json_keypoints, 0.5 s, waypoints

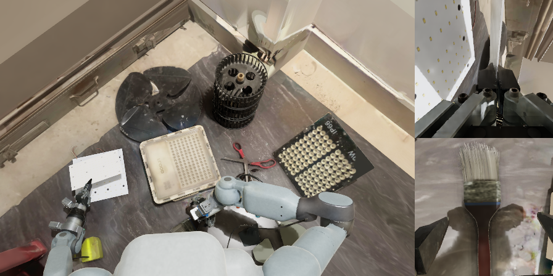R 237 -13 116, -16 42 -90, 86 50 7, 92. L 424 457 95, 94 -17 -30, 31 5 95, 2. Camera 76 -48 1464, 36 -2 -93, -6 -100 0
{"right": {"points": [256.7, -62.5, 223.3, 188.8, -40.6, 111.8, 285.8, 15.2, 120.0]}, "left": {"points": [311.4, 477.2, 130.7, 427.5, 457.4, 105.4, 420.8, 456.3, 84.7]}}

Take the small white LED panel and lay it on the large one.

{"right": {"points": [250.6, -54.5, 208.5, 177.1, -38.0, 99.4, 274.9, 17.8, 100.1]}, "left": {"points": [311.6, 477.3, 130.8, 427.5, 457.4, 104.8, 421.3, 456.4, 85.8]}}
